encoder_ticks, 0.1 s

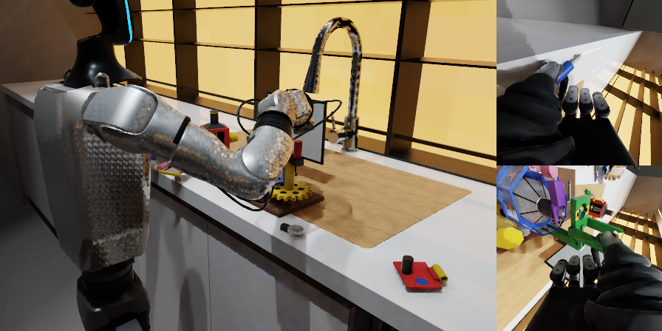R joints -50 -40 22 -1 21 37 24, 386 -25 181, -5 94 -35, -100 -2 7, 17, tips -5 -80 140, -4 -112 142, 3 -82 91, 19 -84 92, 32 -91 85. L joints -3 50 0 -2 94 4 -49, 280 394 8, -15 57 -81, 95 32 5, 13, tips -1 88 135, -1 117 138, 6 89 85, 19 95 84, 32 100 78. Camera -221 -670 378, 60 73 -33, 77 -64 0
1478,1590,2300,2039,2291,2472,2320,17,-5,-80,140,-4,-112,142,3,-82,91,19,-84,92,32,-91,85,2010,2622,2044,2028,3123,2089,1493,13,-1,88,135,-1,117,138,6,89,85,19,95,84,32,100,78

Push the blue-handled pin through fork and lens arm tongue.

1478,1590,2300,2039,2291,2472,2320,0,-5,-80,141,-4,-112,141,3,-82,91,19,-84,92,32,-91,85,2006,2635,2055,2007,3110,2075,1469,0,-1,88,135,-1,117,138,6,89,85,19,95,84,32,100,78
